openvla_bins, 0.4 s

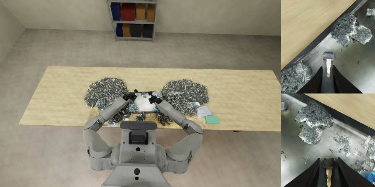R 120 63 1426, -32 -12 94, 85 -48 23, 32. L -62 35 1436, 44 -6 89, 71 63 -31, 18. Camera 1327, 0 -44 -90

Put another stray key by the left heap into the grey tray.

143 125 89 128 135 147 93 112 126 91 129 120 115 55
